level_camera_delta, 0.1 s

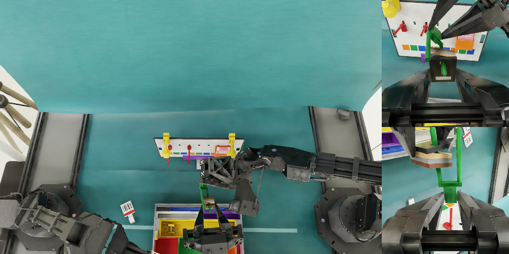R 23 831 222, -64 76 -8, -77 -64 4, 16. L 32 860 157, -6 22 97, 100 -3 7, 29. Camera 1031, -2 91 42, 100 2 0

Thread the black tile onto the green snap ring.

R500500500500500500484 L500500500500500500489
